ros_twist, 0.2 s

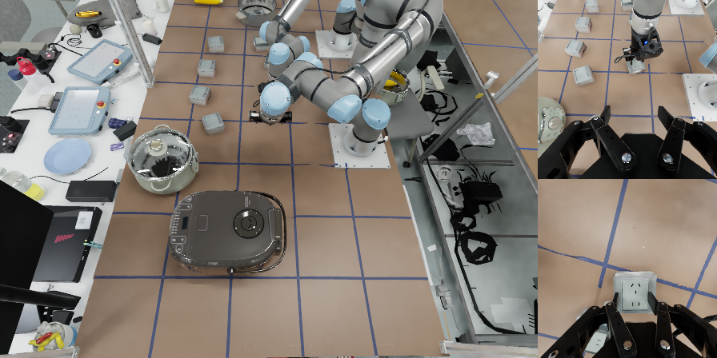R 392 200 52, 0 0 -100, 96 29 0, 60. L 426 452 256, 0 -50 -87, -100 -1 0, 88. Camera 469 1124 1033, -4 -48 -87, -100 0 5

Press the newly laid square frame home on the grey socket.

right_twist: {linear: {x: 0.004, y: 0.003, z: -0.003}, angular: {x: 0.00, y: 0.00, z: 0.00}}
right_gripper: {position: 0.061}
left_twist: {linear: {x: 0.000, y: 0.000, z: 0.000}, angular: {x: 0.00, y: 0.00, z: 0.00}}
left_gripper: {position: 0.088}
